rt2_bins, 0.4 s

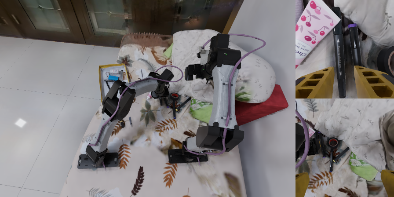R 283 -275 317, 48 0 -88, -1 -100 0, 94. L 369 -124 41, 31 -17 -94, 5 -98 19, 26. Camera -179 -8 868, 54 -3 -84, -5 -100 0

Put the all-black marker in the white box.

0 128 128 128 128 128 128 0 128 129 120 128 128 128 184
